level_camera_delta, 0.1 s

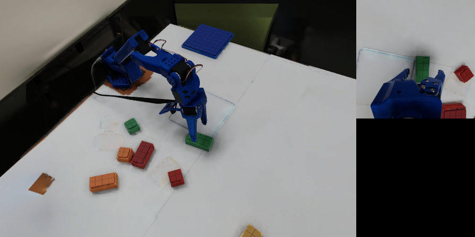R -4 575 404, 23 95 -21, -39 -11 -91, 56. Camera 626, -9 80 60, 99 11 0

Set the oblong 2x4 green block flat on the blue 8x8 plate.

R496498496500502500499
